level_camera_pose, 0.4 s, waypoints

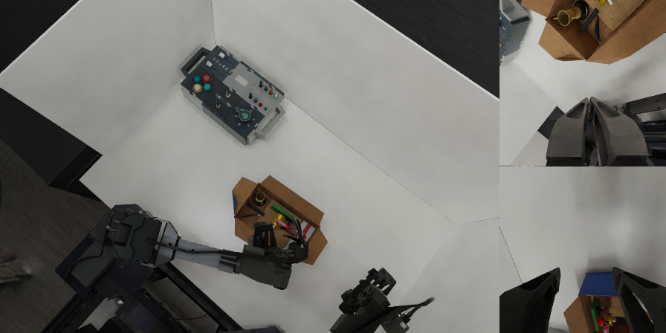R 313 1017 -99, 20 97 16, -71 25 -65, 60. L 11 993 21, -30 86 40, 0 42 -91, 0. Camera 1269, 1 98 22, 100 -1 0
R578754225520597516429525435060 L503748255470586540500542409000

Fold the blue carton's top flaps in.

L508765246489580558455548425000
